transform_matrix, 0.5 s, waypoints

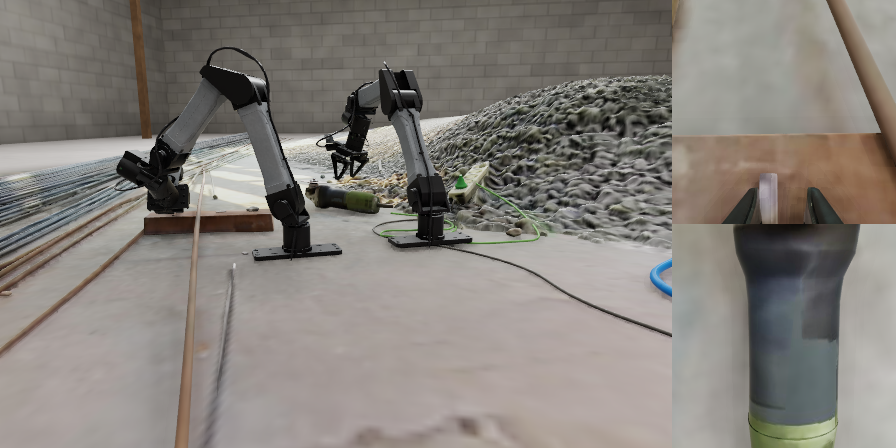R 467 -80 124, 21 24 -95, 70 -71 -2, 97. L 305 443 65, 84 -15 -52, -15 -99 5, 19. Camera -1052 344 304, 95 -24 -21, -25 -97 -1
right matrix: 0.679 0.702 0.214 0.467 0.660 -0.712 0.239 -0.080 0.320 -0.021 -0.947 0.124; gripper: 0.097
left matrix: 0.525 -0.153 0.837 0.305 -0.042 -0.987 -0.154 0.443 0.850 0.046 -0.525 0.065; gripper: 0.019

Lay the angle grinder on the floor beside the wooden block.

right matrix: 0.680 0.700 0.218 0.468 0.659 -0.714 0.238 -0.082 0.322 -0.018 -0.947 0.125; gripper: 0.098
left matrix: 0.510 -0.147 0.847 0.285 -0.067 -0.989 -0.131 0.452 0.857 0.010 -0.515 0.128; gripper: 0.020
